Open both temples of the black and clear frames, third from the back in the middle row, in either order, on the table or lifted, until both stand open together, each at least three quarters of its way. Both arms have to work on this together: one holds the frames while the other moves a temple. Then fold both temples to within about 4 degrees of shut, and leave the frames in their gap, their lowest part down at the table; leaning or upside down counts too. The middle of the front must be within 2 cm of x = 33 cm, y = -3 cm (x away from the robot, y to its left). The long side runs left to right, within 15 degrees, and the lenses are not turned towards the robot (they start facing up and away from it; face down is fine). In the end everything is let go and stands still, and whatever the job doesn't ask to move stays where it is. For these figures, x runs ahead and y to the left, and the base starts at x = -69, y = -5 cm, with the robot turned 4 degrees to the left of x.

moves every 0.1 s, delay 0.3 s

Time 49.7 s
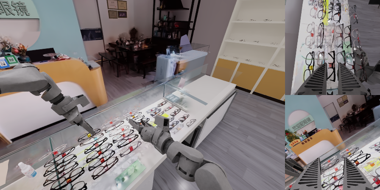C533 R488621366446527580579549537074e558608219 L425635359536593505562480424034e381521281 E500533

hold
hold
hold
hold
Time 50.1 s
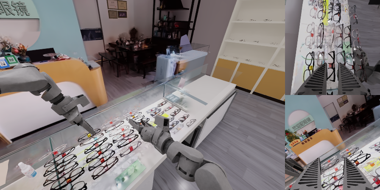C533 R488621366446527580579549537074e558608219 L426635359536593505562480424034e381521281 E500533

hold
hold
hold
hold
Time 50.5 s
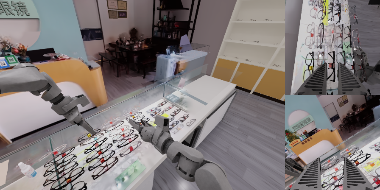C533 R488621366446527580579549537074e558608219 L426634359536593505562480424034e381521281 E500533

done
